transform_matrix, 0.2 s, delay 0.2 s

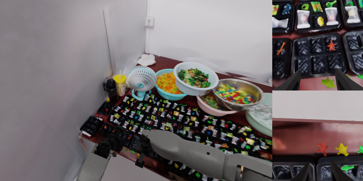R 473 0 37, 1 0 -100, 38 92 0, 30. L 542 155 68, 61 -27 -75, -46 -89 -6, 52. Base. Camera 157 58 873, 72 0 -70, 0 -100 1
right matrix: -0.923 0.384 0.005 0.473 0.384 0.923 -0.005 0.000 -0.007 -0.002 -1.000 0.037; gripper: 0.030
left matrix: 0.647 -0.461 0.607 0.542 -0.380 -0.886 -0.267 0.155 0.661 -0.058 -0.748 0.068; gripper: 0.052
base: 0.000 0.000 0.000

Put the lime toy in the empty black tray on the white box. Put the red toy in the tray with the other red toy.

right matrix: -0.923 0.384 0.003 0.470 0.384 0.923 -0.003 0.001 -0.004 -0.001 -1.000 0.035; gripper: 0.029
left matrix: 0.646 -0.463 0.607 0.536 -0.380 -0.885 -0.270 0.149 0.662 -0.056 -0.748 0.060; gripper: 0.051
